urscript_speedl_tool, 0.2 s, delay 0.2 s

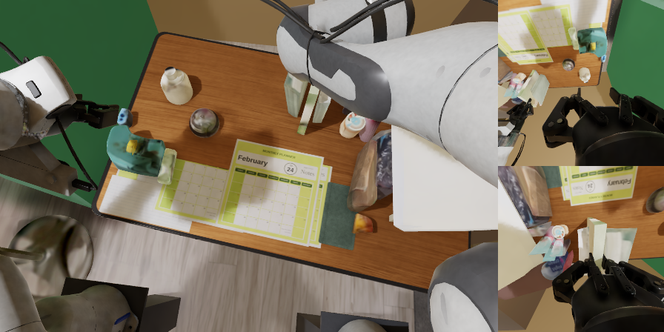R 160 652 446, 5 99 10, -94 1 34, 21. L -277 552 299, 17 84 51, -95 0 31, 70. Camera 856, 0 95 31, 100 0 0

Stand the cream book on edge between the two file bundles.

speedl(in_tool([0.000, 0.000, 0.000, 0.02, -0.01, 0.00]), a=5) # right
rq_move(150) # right
speedl(in_tool([0.000, 0.000, 0.000, 0.00, 0.00, 0.00]), a=5) # left
rq_move(51) # left
